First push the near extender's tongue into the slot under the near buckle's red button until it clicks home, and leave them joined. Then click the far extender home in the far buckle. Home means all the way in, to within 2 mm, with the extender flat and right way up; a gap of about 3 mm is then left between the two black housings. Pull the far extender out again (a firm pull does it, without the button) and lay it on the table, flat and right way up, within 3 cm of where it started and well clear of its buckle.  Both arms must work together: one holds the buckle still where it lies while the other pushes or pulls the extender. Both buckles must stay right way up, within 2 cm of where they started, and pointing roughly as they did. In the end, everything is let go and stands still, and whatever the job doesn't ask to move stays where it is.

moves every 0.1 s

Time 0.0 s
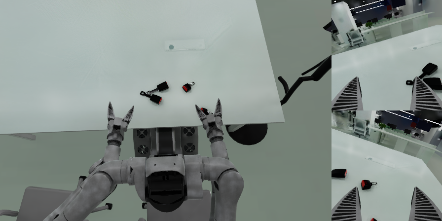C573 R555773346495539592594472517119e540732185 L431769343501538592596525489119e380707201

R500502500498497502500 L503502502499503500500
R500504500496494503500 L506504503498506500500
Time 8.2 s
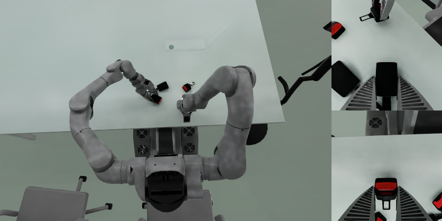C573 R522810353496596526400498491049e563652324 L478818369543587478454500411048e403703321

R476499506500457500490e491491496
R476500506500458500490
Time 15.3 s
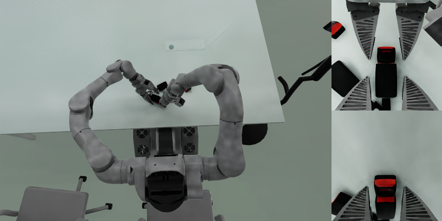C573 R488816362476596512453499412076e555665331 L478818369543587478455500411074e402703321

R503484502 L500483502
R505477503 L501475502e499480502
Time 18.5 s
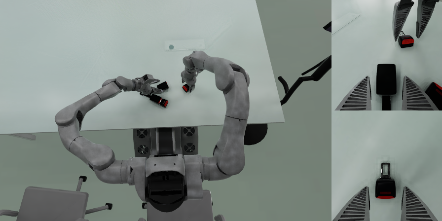C573 R530814387500600499557499418076e569677332 L487815391564572527539499408074e387708308

R499513500 L501512501
R497507501 L501506501
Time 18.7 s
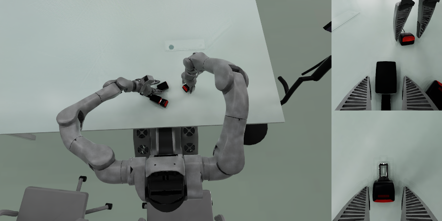C573 R530818387501600498557498418076e569679333 L487818391564572527539499408074e388709308

R496502502 L501502501
R496500503
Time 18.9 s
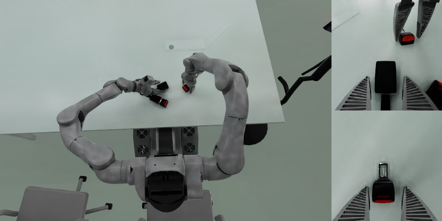C573 R530818387501600498557498418076e569680333 L487818390564572527539499408074e388709308

R496499503e503503499 L500499502
R496500502 L500499502
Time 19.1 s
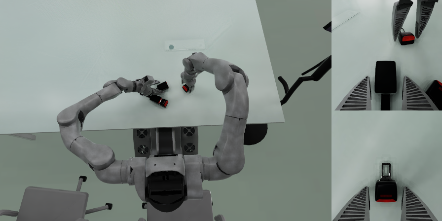C573 R529818388500600499557499418076e569680333 L487818390564572527539499408074e388709308

L500499502
hold
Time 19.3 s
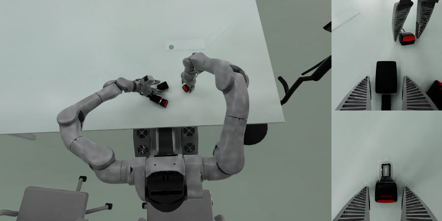C573 R529818388500600499557499418076e569680333 L487818391564572527539499408074e388709308

hold
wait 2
R500500500500500501460 L500500500501501500460
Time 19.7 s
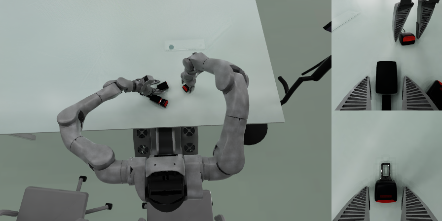C573 R530818388500600499557499418066e569680333 L487818391564572527539500408065e388710308

R500500500500500501460 L500500500501501500460
R499499500500500500460 L500500500500500500460
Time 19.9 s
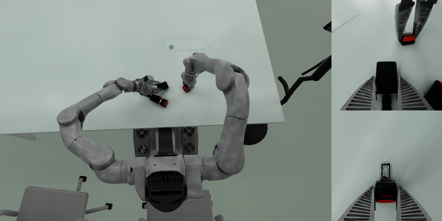C573 R530818387500600499557499418050e570680333 L487818391564572527539500408048e388710308

R499499501500499500460 L500500500500500500460
R499500501500499500460 L500500500500500500460
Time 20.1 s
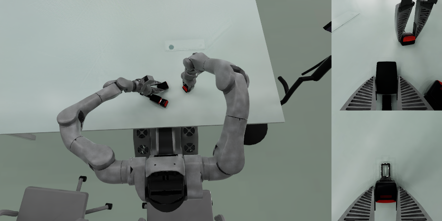C573 R529818387500600499557499418050e570680333 L487818391564572527539500408048e388710308

R500500501500500500460 L500500500500500500460
hold
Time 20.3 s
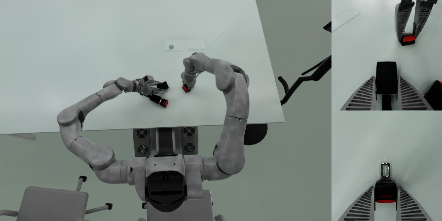C573 R529818387500600499557499418050e570681333 L487818391564572527539500408048e388710308

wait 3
R500497500
R500495500500502500490
R498490501500510500490
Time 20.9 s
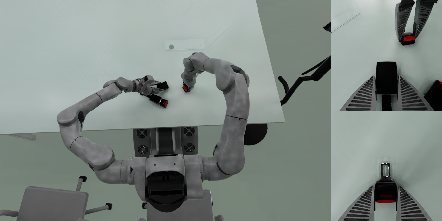C573 R529817387500600498554499416050e569680333 L487818391564572527539500408048e388710308

R497485503501518500490
R498484506501528500490
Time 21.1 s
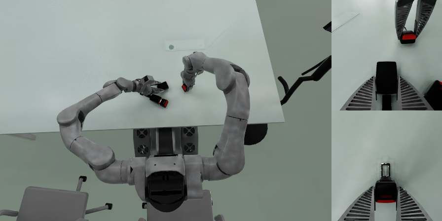C573 R528814388499600498541499409050e569679333 L487818391564572527539500408048e388710308

R498485508500535500490
R499491509500539499490
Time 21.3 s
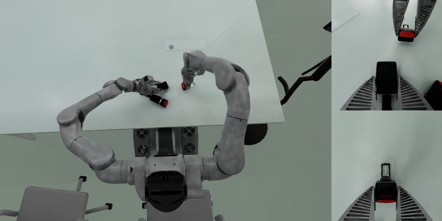C573 R526811390498600498515499401050e568679333 L487818391564572527539500408048e388710308

R500496509500541498490
R500500506500541498490
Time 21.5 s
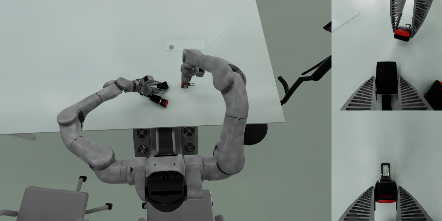C573 R525811392498600499485499401050e565681334 L487818391564572527539500408048e388710308

R500501506500541499490
R500502506500541499490
